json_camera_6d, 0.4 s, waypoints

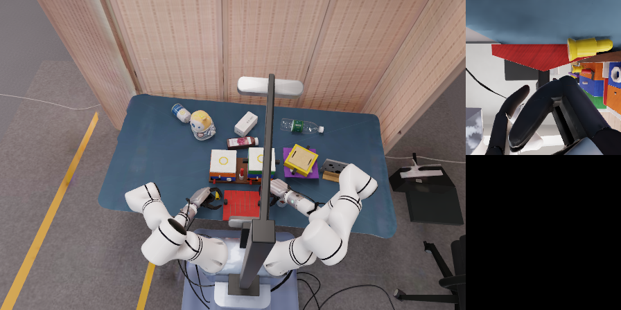R 140 201 1294, -63 62 46, -45 -78 44, 38, tips -18 89 126, -33 122 148, -32 73 91, -46 74 76, -62 80 65. L -56 209 1304, 96 18 20, 6 -87 49, 37, tips 18 88 121, 41 121 148, 35 74 84, 48 75 70, 64 78 60. Camera 1301, 1 -49 -87
{"right": {"position": [0.140, 0.201, 1.294], "rotation": [-0.632, -0.070, -0.771, -0.448, -0.780, 0.438], "gripper": 0.038, "thumb": [-0.018, 0.089, 0.126], "index": [-0.033, 0.122, 0.148], "middle": [-0.032, 0.073, 0.091], "ring": [-0.046, 0.074, 0.076], "little": [-0.062, 0.080, 0.065]}, "left": {"position": [-0.056, 0.209, 1.304], "rotation": [-0.264, 0.463, 0.846, 0.058, -0.868, 0.493], "gripper": 0.037, "thumb": [0.018, 0.088, 0.121], "index": [0.041, 0.121, 0.148], "middle": [0.035, 0.074, 0.084], "ring": [0.048, 0.075, 0.070], "little": [0.064, 0.078, 0.060]}}

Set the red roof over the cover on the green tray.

{"right": {"position": [0.139, 0.202, 1.295], "rotation": [-0.633, -0.070, -0.771, -0.445, -0.782, 0.436], "gripper": 0.045, "thumb": [-0.018, 0.089, 0.125], "index": [-0.033, 0.121, 0.148], "middle": [-0.032, 0.073, 0.091], "ring": [-0.046, 0.074, 0.076], "little": [-0.062, 0.080, 0.065]}, "left": {"position": [-0.056, 0.209, 1.304], "rotation": [-0.266, 0.464, 0.845, 0.055, -0.868, 0.494], "gripper": 0.045, "thumb": [0.018, 0.088, 0.121], "index": [0.041, 0.120, 0.148], "middle": [0.035, 0.074, 0.084], "ring": [0.048, 0.075, 0.070], "little": [0.064, 0.078, 0.060]}}
